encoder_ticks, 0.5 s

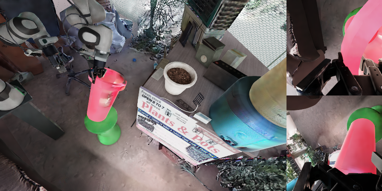R joints 44 -17 47 -161 -45 134 59, 143 -2 868, 68 -9 -73, -65 38 -66, 87. L joints -18 -12 -16 -166 -88 156 45, 306 109 825, 11 -51 -85, -3 85 -52, 35. Camera 868 -156 1540, -30 47 -83, 75 66 10
2547,1852,2580,217,1533,3572,2723,87,1845,1909,1870,158,1043,3821,2565,35

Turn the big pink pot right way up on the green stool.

2472,1986,2660,222,1280,3573,2742,88,1782,2033,1770,261,1159,4005,2330,0
